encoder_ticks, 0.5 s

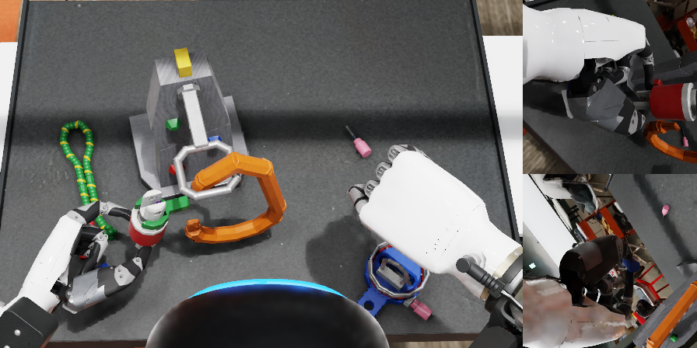R joints -44 -106 73 -43 -53 18 -21, 286 -132 192, 60 5 -80, 34 89 31, 13, tips 5 86 180, -5 117 177, -14 82 116, -32 84 115, -51 89 116. L joints 10 55 -24 -1 -27 -23 6, 273 118 112, 36 -92 -16, -93 -36 1, 29, tips -3 -80 182, -12 -125 180, -21 -81 116, -38 -83 114, -56 -87 113. Camera 2 17 861, 42 -3 -91, -1 -100 3
1546,843,2883,1563,1446,2253,1814,13,5,86,180,-5,117,177,-14,82,116,-32,84,115,-51,89,116,2158,2669,1778,2037,1742,1789,2115,29,-3,-80,182,-12,-125,180,-21,-81,116,-38,-83,114,-56,-87,113

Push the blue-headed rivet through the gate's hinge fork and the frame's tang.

1565,829,2881,1528,1358,2199,1681,0,5,86,181,-5,118,177,-14,82,116,-32,84,115,-51,89,116,2085,2773,1761,1995,1745,1908,2039,0,-3,-79,182,-12,-124,180,-21,-81,116,-38,-83,114,-56,-87,113
